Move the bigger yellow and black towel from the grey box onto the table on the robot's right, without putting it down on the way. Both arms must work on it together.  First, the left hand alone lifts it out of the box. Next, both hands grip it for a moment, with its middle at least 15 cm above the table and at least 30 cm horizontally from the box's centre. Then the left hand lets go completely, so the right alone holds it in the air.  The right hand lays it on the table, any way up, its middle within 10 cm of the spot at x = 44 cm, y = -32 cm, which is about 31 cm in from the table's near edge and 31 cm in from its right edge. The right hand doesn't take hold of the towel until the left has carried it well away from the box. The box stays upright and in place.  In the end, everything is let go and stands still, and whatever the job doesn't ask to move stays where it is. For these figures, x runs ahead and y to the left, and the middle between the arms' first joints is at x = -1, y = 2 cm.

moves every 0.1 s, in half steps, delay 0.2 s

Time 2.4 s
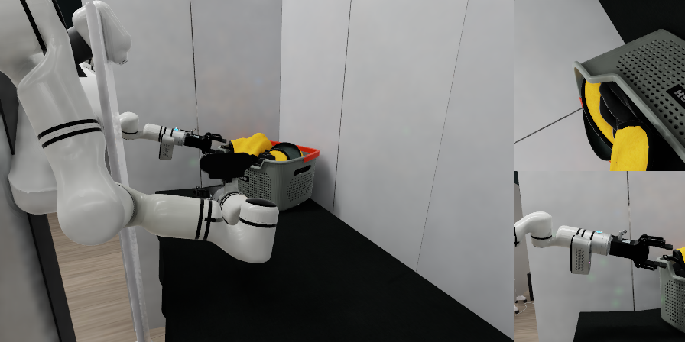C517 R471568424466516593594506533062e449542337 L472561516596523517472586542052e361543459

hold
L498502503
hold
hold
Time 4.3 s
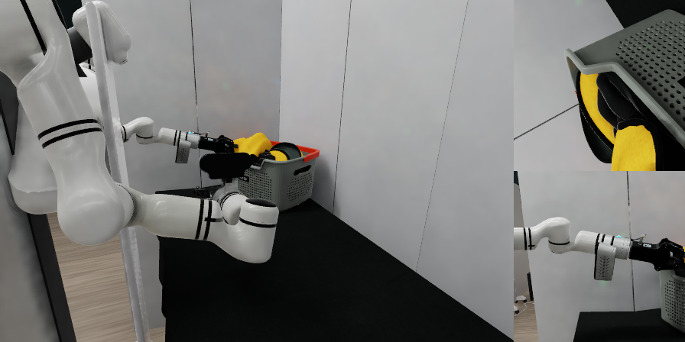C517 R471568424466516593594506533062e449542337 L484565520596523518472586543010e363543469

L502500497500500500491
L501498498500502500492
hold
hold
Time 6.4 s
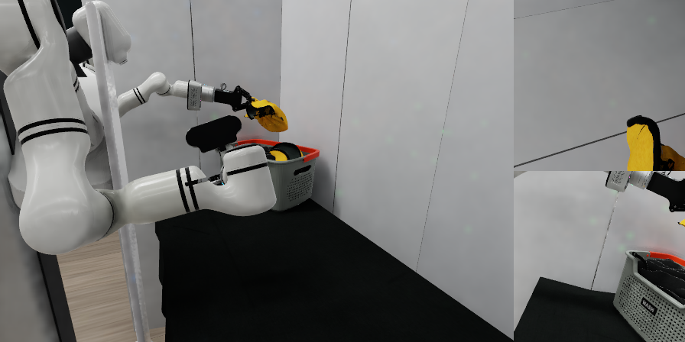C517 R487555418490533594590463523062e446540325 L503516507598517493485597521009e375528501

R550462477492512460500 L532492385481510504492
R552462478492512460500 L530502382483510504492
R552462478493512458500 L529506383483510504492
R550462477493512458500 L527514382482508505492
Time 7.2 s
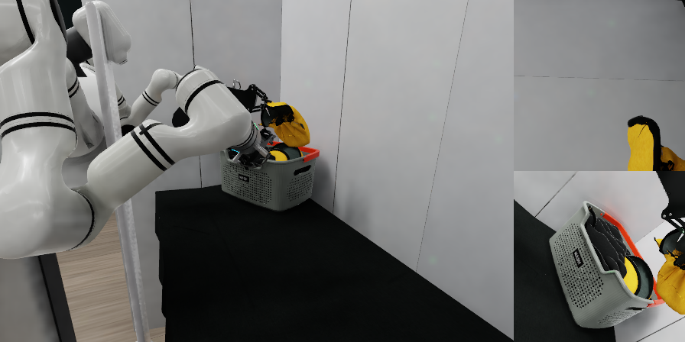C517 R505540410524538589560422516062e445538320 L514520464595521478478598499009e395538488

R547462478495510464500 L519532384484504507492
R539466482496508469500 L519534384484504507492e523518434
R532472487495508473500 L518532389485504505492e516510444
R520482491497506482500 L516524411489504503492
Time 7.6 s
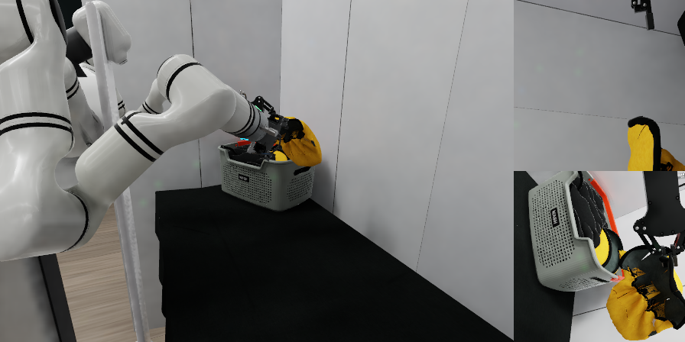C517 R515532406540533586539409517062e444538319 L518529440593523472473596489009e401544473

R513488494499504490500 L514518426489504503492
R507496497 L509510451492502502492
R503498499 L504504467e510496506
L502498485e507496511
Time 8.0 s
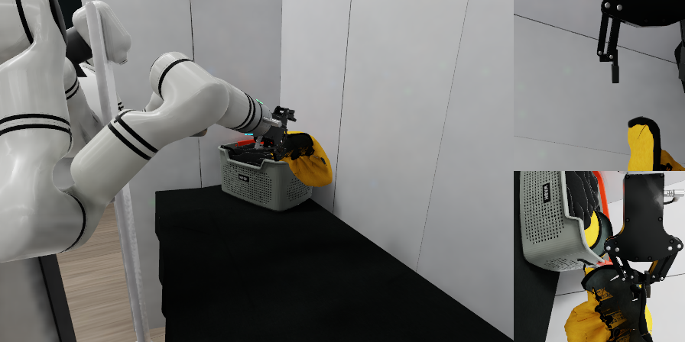C517 R518530405545530584531407517062e443539319 L520534425592524469470594484009e403545466

L502498497
hold
hold
hold
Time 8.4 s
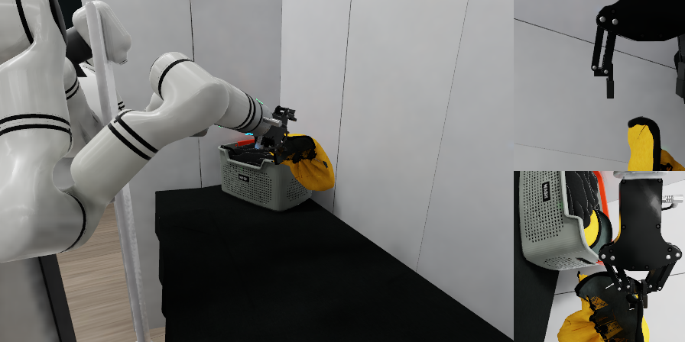C517 R518530405545530584531407517062e444538319 L521534424592524469470594484009e404545467

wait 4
R504498505493498500500
R508496510486496503500
R516498524475492506500
R524502534469490509500
R525506539477494502500
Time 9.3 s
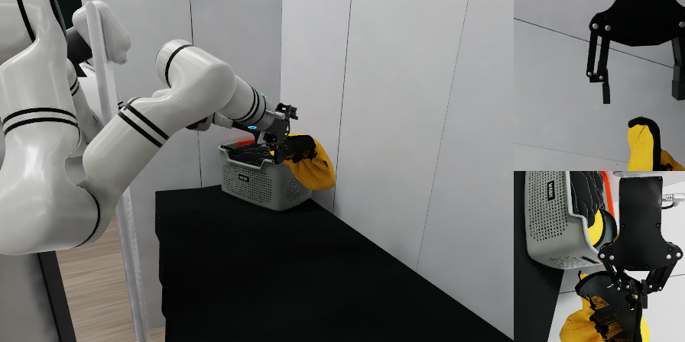C517 R519530407542539582534410525062e452535319 L521534424592524469470594483009e404545467

R522514540487496499500
R512518529494498501500
R509510520
R504508509499500502460
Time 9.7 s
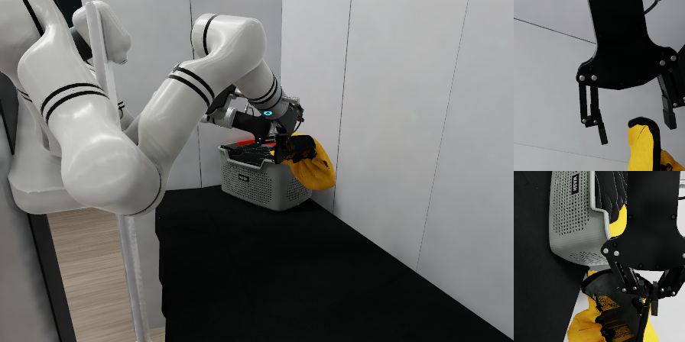C517 R524532415539548578534413537062e465528322 L521534424592524469470594483009e404545467

R502504504499500502460
R499502502499500502460
R500504500499500502469
R500502500500500500480
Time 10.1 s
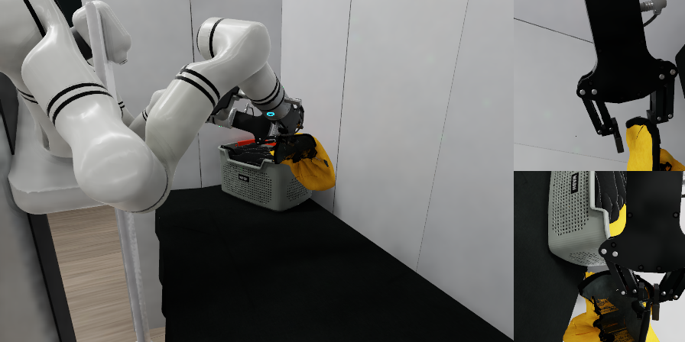C517 R524532416539549578535414537015e466528324 L521534423592523468470594483009e404545467

R500500500500500500491
R500500500500500500491
R500500500500500500491
hold
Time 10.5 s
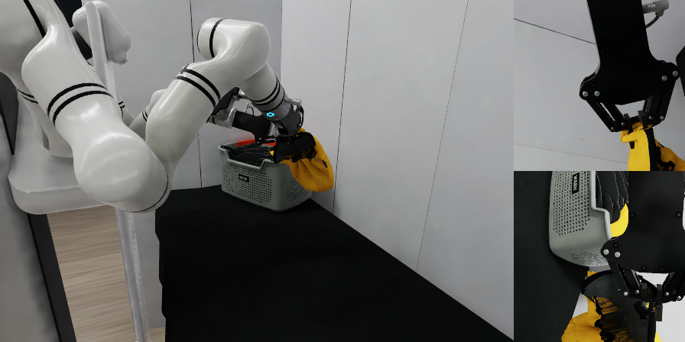C517 R524533416539549578535414537010e466528324 L521534423592523468470594483009e404545467

hold
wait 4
L500500500500500500535
L500500500500500500535
L500500500500500500527
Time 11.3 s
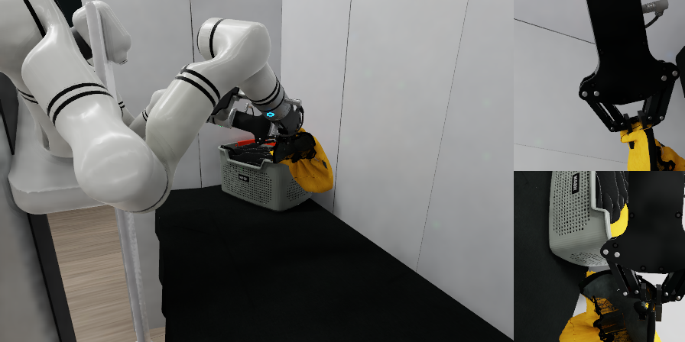C517 R524532416539549578535414537010e466528324 L521534423592524469470594483016e404545467

L501498498500500500508
L501498498
hold
hold
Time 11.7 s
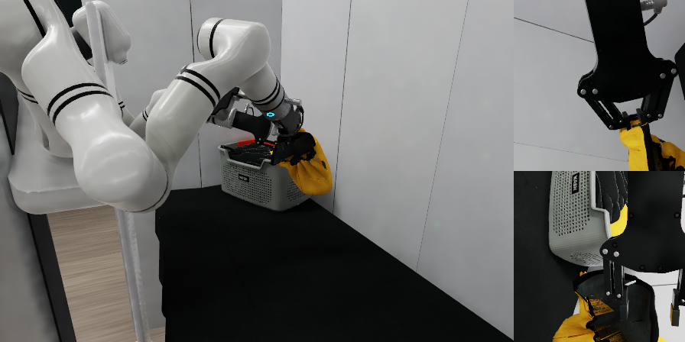C517 R524532416539549578535414537010e466528324 L521534424592524469470594484042e404545467

R508504491 L493502500498500499520
R516506482 L487504506498500499520
R534514460502502501491 L472512518499500502512e473498540
R546520446503504499491 L461516525e461498551
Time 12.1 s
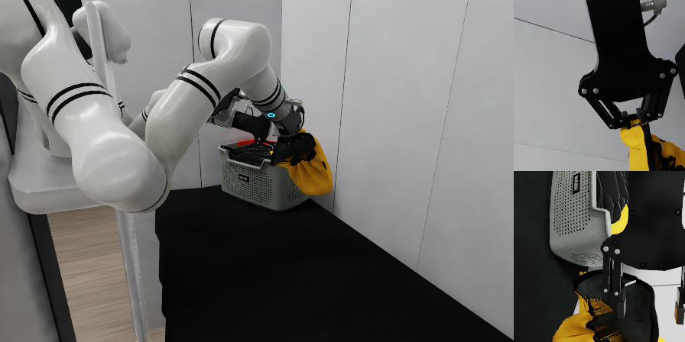C517 R526533414539549578534414537010e465528322 L520534424592523469470594483059e401545469

R556536426504512500491 L449524536
R558542419507514500491 L442528539
R557554413510520499491 L446526537
R554558414513522499491 L453524534
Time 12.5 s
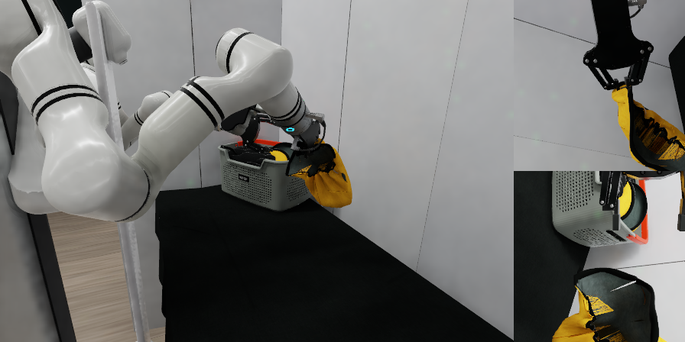C517 R538541398545546577535412532010e458531319 L509538431592524469470594483061e391545476

R550562413513522499491 L466516524
R550560413514524497491 L479512515
R537562419511522497491 L489504503e481502493
R524568421510520499491 L496502500e489504488
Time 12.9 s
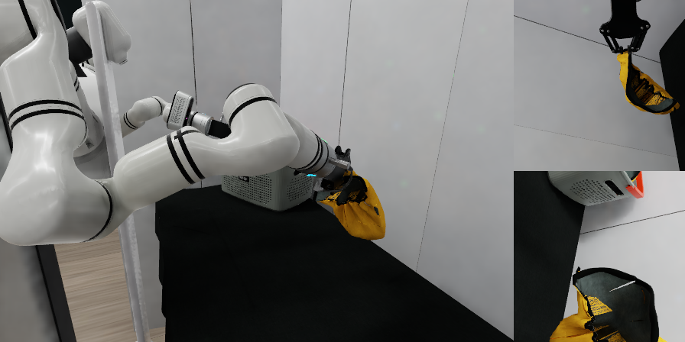C517 R549553380558538572535409520010e449536318 L503541435592524469470594483061e382544479

R499570426509514501491
R480574431508508503491
R459576441502506504491
R447578450498506506491
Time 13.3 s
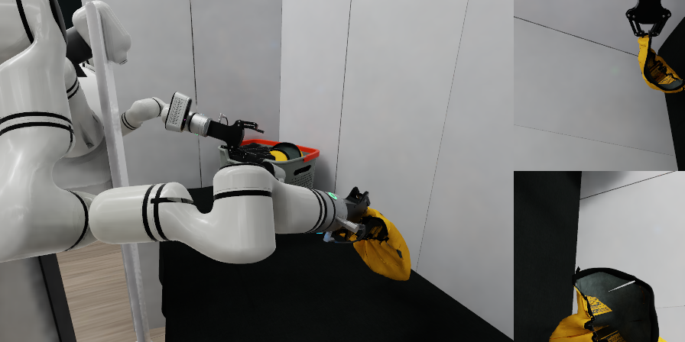C517 R548567365565535568536408514010e441539319 L502542435592524469470594483061e381544479

R437578465496506510491
R435576468493510512491
R437572479491508511491
R441576482493508512491
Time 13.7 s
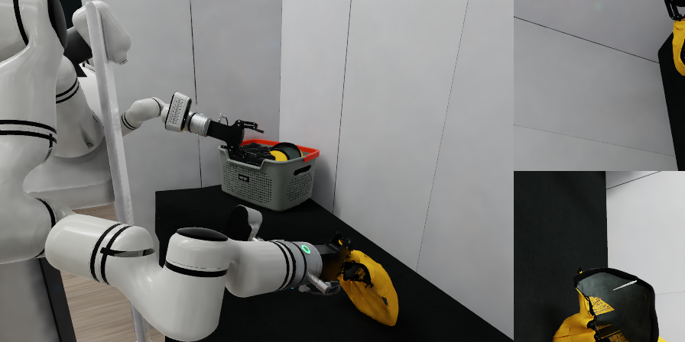C517 R538580358566541563541410515010e432541320 L502541435592524469470594483061e381544478

R450572485496506507491
R460564492498502503491
R465560495
R470556495
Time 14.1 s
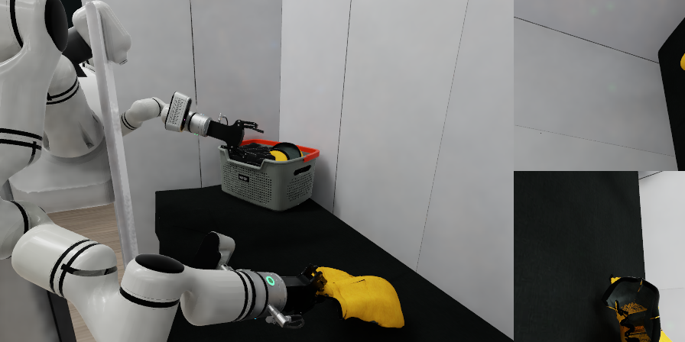C517 R527595354566547559546413518010e424543323 L502541435592524469470594483061e381544478

R473550497
R478542501e495498497
R486526503e495496492 Le496502491
R489518498 Le496502491
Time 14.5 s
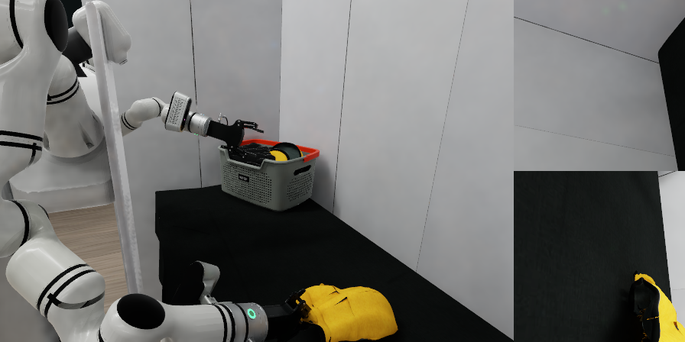C517 R522605353566547559546413518010e423543325 L502541435592524469470594483061e381544478

R497510498
R497504501
hold
hold
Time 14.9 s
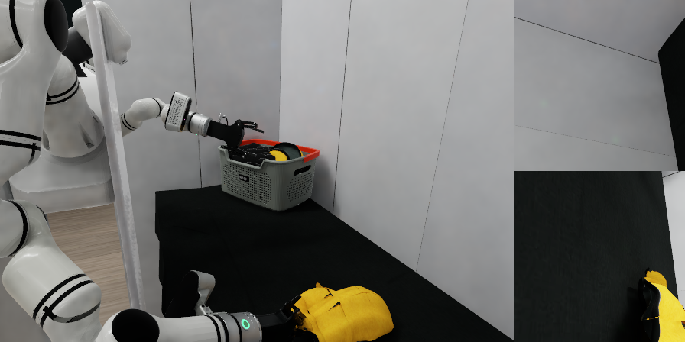C517 R521608353566547559547413517010e423543324 L502541435592524469470594483061e380544477

hold
R501498503500500500540
R501500503500500500540
R499502502500500500538
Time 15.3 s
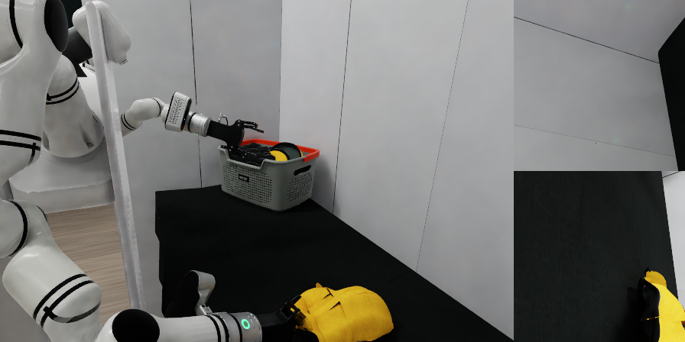C517 R521607353566547559546413517017e423543324 L502541435592524469470594483061e380544477

R499502502500500500519
R499502502500500500507
hold
hold
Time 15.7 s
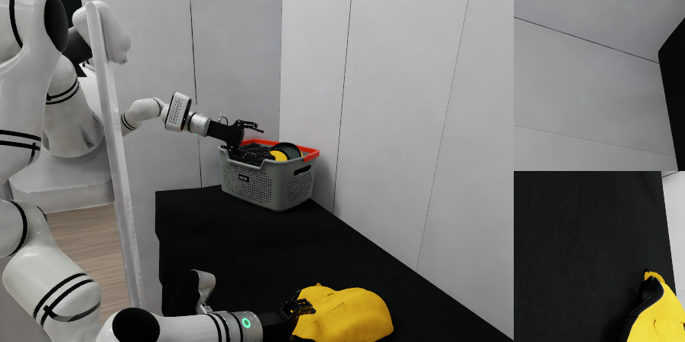C517 R521607353566547559546413518055e423543324 L502541435592524469470594483061e380544477

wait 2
R493502496
R486502489
R473498476
R462496467
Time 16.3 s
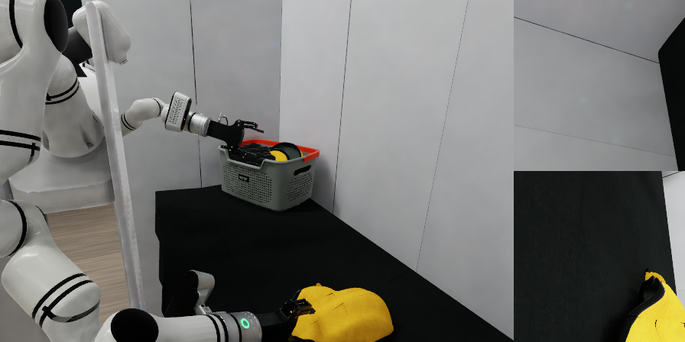C517 R520607352566547559546413518055e422543324 L502541435592524469470594483061e380544477

R459474460
R461450461
R463430465e443472467
R465420469e442466464
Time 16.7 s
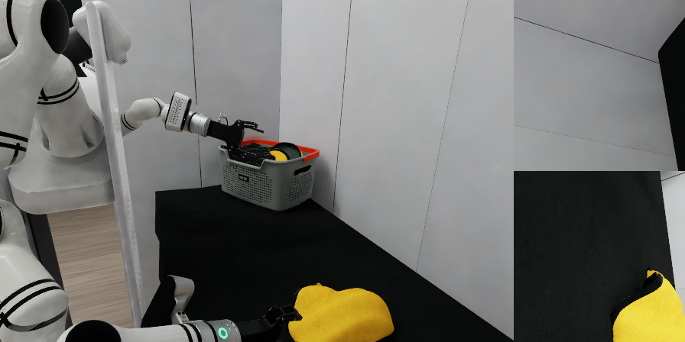C517 R512602345566547559546413517055e415541321 L502541435592524469470594483061e380544477

R477436476
R482460484
R490482494
R498494496
